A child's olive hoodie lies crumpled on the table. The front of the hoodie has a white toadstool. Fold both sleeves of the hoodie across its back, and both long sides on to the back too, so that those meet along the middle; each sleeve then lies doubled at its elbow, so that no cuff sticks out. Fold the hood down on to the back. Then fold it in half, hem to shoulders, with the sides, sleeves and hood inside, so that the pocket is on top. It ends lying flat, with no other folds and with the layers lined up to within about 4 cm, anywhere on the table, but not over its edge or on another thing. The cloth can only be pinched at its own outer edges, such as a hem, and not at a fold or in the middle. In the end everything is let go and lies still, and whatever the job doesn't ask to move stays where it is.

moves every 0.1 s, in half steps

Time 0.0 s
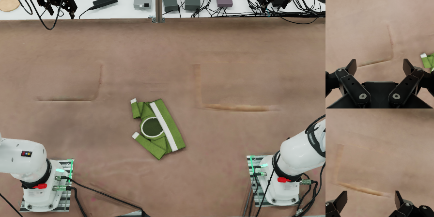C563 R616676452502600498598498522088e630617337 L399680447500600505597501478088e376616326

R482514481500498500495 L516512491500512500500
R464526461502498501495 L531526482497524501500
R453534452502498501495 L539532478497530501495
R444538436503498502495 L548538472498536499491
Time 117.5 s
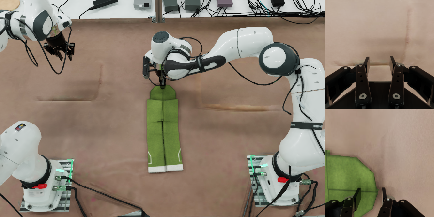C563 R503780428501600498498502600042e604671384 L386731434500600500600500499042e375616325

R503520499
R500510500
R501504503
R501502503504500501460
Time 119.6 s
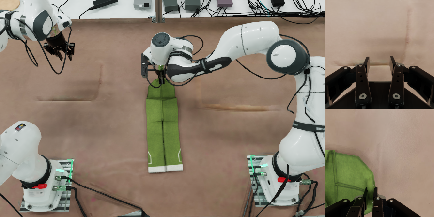C563 R500766428499599515497485599013e606659379 L386731434500600500600500499042e375616325

R521398437540504498490
R523414426539504500490e510378413
R523426419540504501490e505386407
R522444442532504500490
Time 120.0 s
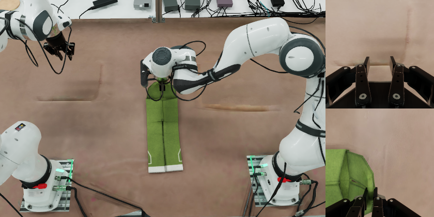C563 R501756416498595532496468595013e607645370 L386731434500600500600500499042e375616325

R519452443532506500490
R511456440533506501490
R506464456528506502490
R502470443531504504490
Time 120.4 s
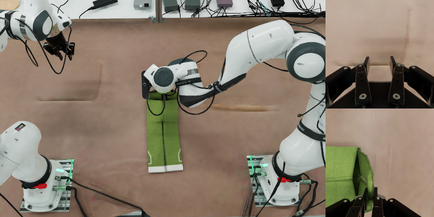C563 R503754406499590543496457590013e606637363 L386731434500600500600500499042e375616325

R501472438534504503490
R501474452529506503490
R502480446532506502490
R501484445537506503490
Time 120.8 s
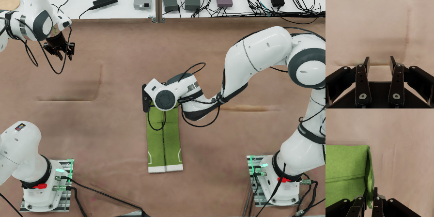C563 R504756396499584554496446584013e603634357 L386731434500600500600500499042e375616325

R500482461531506504490
R498494453531506504490
R496500452535506505490
R496506456535506505490
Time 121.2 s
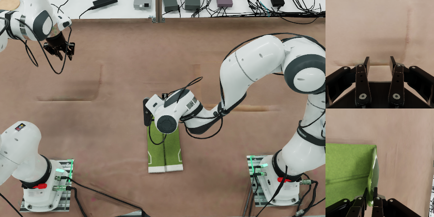C563 R505759387499576565496435576013e598634353 L386731434500600500600500499042e375616325

R492514454533504505490
R486506471523504506490e456512475
R485498490514506504490e470510484
R482490505509506504490
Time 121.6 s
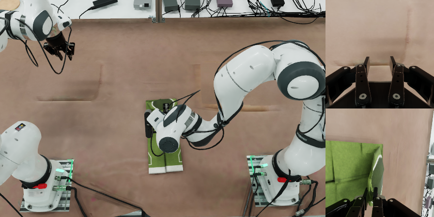C563 R506763381498570572495429570013e593635350 L386731434500600500600500499042e375616325

R482482512508506506490
R482478509507506504529
R479476505506506506529
R478448471503504507529
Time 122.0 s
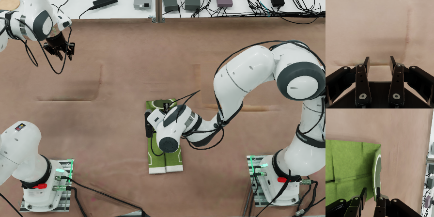C563 R506763381499570572495428570030e593634349 L386731434500600500600500499042e375616325

R479418438497504508520
R483412411488502511506
R493412403481502511500
R501426416479498510500
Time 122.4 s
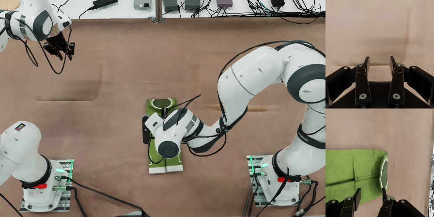C563 R503756368495575566499434575042e596630345 L386731434500600500600500499042e375616325

R507446421474498509500
R509462419472498510500
R505470421472498510500
R502474417472496510500
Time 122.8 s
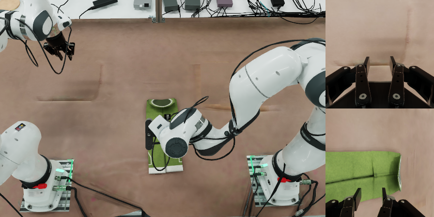C563 R505754354490585552500447585042e602625340 L386731434500600500600500499042e375616325

R498476414472496510500
R497476418473496511500
R495478417473496511500e531470444
R495478415471496512500
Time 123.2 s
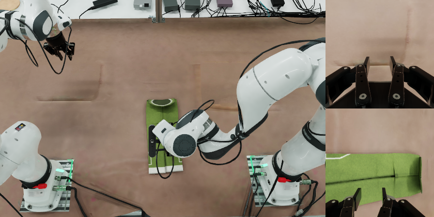C563 R505755340485592536499463593043e606622337 L386731434500600500600500499042e375616325

R493476421475496512500
R490482421475496512500
R490492421474496514500
R488498425475496512500
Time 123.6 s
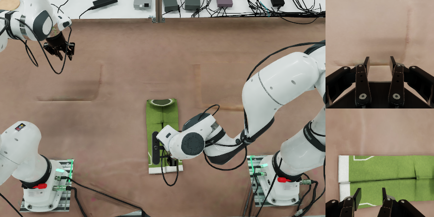C563 R506756327479595522498477597043e608620334 L386731434500600500600500499042e375616325

R487516429472498513500
R484530431469498513500
R480538433468500512500
R476530450474500509500
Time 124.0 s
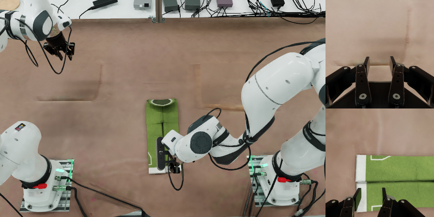C563 R508761318473596509495489599043e607622337 L386731434500600500600500499042e375616325

R474532461478502507500
R470528470484502506500
R466526475488504507500
R464522478491504506500
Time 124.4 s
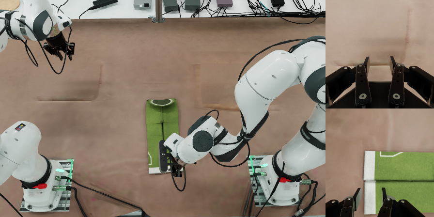C563 R510768314473596501494497600043e603626343 L386731434500600500600500499042e375616325

R459516482494504506500
R456510487496504507500
R455506489496504507500
R455504492496506507500
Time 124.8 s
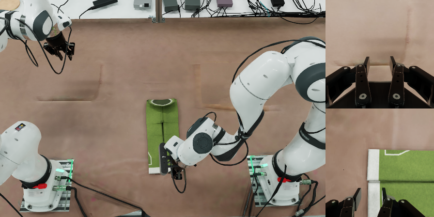C563 R510772312472596499494499600043e600628345 L386731434500600500600500499042e375616325

R457504493496506507500
R457504493496504507500
R457500495498504506500
R458496498498504506500
